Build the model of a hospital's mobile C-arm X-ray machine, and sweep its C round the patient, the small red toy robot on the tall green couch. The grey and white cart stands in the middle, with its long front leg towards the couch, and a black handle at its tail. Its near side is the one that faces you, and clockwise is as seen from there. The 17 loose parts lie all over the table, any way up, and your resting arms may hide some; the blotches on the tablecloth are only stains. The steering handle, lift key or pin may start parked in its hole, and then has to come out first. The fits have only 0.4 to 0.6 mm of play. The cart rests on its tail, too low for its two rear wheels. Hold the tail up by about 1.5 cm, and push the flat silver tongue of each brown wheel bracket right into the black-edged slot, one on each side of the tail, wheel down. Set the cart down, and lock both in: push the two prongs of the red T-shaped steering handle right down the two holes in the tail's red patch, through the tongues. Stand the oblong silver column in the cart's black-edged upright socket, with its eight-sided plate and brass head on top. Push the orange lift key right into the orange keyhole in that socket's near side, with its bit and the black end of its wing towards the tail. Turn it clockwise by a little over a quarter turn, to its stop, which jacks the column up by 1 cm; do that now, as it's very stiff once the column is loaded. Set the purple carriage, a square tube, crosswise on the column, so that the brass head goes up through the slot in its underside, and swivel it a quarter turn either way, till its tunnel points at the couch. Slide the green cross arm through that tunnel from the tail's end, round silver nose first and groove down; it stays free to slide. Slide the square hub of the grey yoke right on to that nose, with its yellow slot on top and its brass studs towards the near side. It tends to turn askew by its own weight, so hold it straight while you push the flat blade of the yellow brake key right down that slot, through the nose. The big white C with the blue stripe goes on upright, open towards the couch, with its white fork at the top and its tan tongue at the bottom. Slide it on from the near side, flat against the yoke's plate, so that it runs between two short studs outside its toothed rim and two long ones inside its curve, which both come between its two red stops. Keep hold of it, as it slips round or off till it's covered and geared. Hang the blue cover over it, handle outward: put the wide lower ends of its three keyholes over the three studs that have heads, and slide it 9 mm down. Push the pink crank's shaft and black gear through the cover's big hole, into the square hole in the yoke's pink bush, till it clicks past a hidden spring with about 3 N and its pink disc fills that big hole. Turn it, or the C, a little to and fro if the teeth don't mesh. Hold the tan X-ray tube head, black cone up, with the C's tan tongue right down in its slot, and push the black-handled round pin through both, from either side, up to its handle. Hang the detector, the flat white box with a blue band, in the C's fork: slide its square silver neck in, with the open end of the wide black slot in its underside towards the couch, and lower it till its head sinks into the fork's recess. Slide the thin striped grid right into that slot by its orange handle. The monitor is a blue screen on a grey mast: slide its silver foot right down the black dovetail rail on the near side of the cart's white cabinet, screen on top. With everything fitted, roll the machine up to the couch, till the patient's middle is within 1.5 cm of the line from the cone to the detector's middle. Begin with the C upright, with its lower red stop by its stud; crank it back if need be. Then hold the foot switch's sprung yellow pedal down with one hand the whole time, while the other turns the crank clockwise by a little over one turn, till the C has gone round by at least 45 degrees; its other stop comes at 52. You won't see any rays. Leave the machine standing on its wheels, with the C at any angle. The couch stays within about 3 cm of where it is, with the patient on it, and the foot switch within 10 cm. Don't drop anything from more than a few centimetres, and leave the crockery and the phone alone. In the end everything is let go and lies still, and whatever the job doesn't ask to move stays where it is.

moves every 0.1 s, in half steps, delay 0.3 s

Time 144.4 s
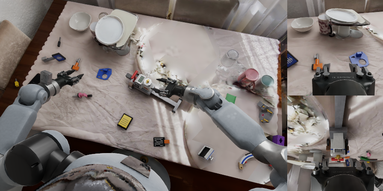C570 R509722349426550546447500415057e605648241 L407732371534563570591498458055e362664232

L473514519496492502500e476474530
L472520515495494504500
L473520514497494503500
L480514513498496501500
L485510511498496501500e484478523
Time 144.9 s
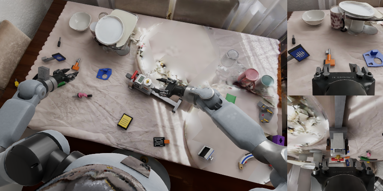C570 R509722349426550546447500415057e605648241 L396738377525568569594499466055e359662239

L487506510e478470525
L494504505
L491508504498498501500
L490506507
L489506509498496501500e487478521
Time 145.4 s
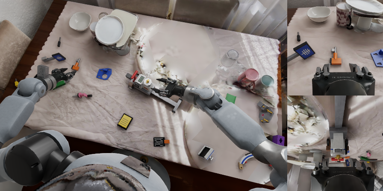C570 R509722349426550546447500415057e605648241 L393741379522569569595500469055e356658244

L492506508e484472523
L495504504
L497504499
hold
hold
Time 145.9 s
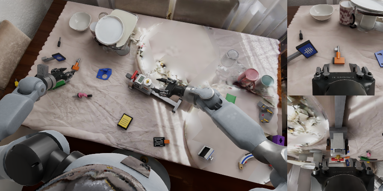C570 R509722349426550546447500415057e605648241 L391742381521570568596500471055e355656247

hold
L502502505
L502508510501500502500
L501506508
L501506508e491484519
L502508510e491482524
L500512509499502503500
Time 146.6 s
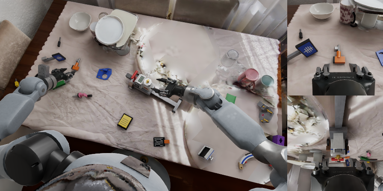C570 R509722349426550546447500415057e605648241 L391744381520570568596501471055e354655249

L501514508
L501510513
L501506508
L500508509
L503508512501500502500e498494521
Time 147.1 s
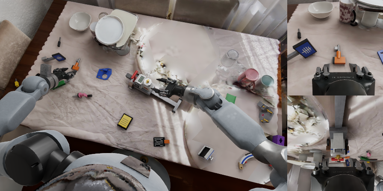C570 R509722349426550546447500415057e605648241 L392746383520571568596501470055e353654253

L501508513e497494523
L503510512
L500508509
L500506511
L501506513
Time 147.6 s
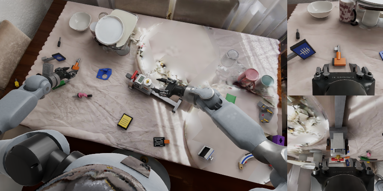C570 R509722349426550546447500415057e605648241 L392749385520571568595502470055e353654256

L503510512
L502506510
L501506508
L500504509
L499502507
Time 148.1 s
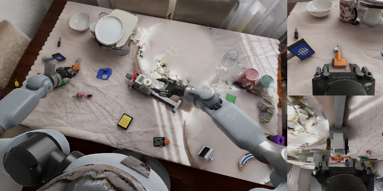C570 R509722349426550546447500415057e605648241 L393751387520571568595502470055e354655259

L500500504
L502498504500500500460
L501498502500500500460
L499498503500500500460
L499498503500500500460
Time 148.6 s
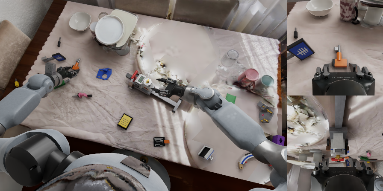C570 R509722349426550546447500415057e605648241 L393752388519571568596502470045e354656260

L501498502500500500460
L501498502500500500460
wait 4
L501492502
L501486502
L508470499
L515460493
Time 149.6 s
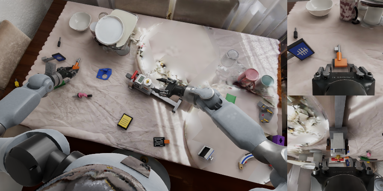C570 R509722349426550546447500415057e605648241 L393751388519571568596502471042e354655260

L539456485503504501490
L557460475501506502490
L549472478e490478498
L553478481502504499490e492480506
L561486475501504502490
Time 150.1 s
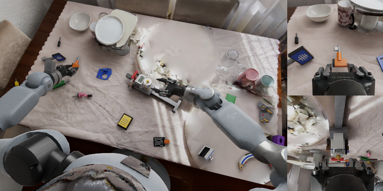C570 R509722349426550546447500415057e605648241 L398743386519572567595503469042e353653258

L577490466498506501490
L550490480
L550490480500504500490e495486513
L557492475501502502490e496486519
L576490464499504503490
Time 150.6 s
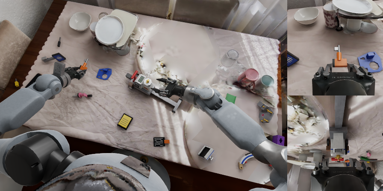C570 R509722349426550546447500415057e605648241 L412739380521572567594504466042e352651258

L550494475
L552486479503504501490
L557486475e499488527
L574484465501504502490e499486538
L549488478
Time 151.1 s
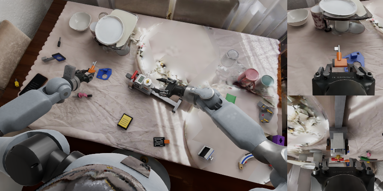C570 R509722349426550546447500415057e605648241 L423737375518572567594507466042e352650261

L548486474500504500490
L552480470502502504490
L571474462503506501490e506498537
L550484475e499484538
L544482476501504502490
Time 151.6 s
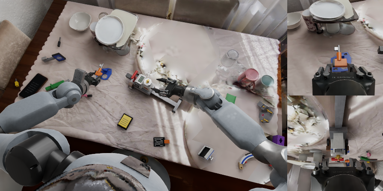C570 R509722349426550546447500415057e605648241 L436734368517572567593510465042e352649267

L551478466502504504490
L567470459503508501490
L543480474e507498534
L543478474501506502490e508494538
L549474467500506504490
